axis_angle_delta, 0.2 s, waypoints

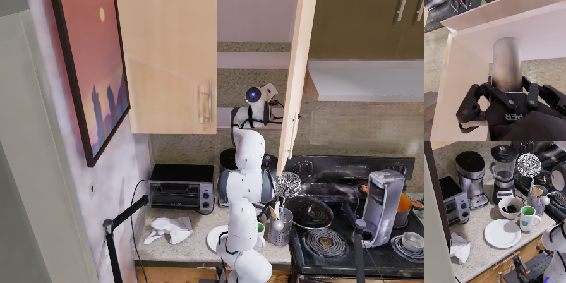R 701 -100 712, 85 -24 -47, 27 96 -2, 76. Camera -934 46 1397, 87 7 -49, 8 -100 0

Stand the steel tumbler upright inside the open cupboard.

position: 2.1 0.1 0.6; rotation: 0.48 -0.88 0.00 1.6; gripper: 3.6
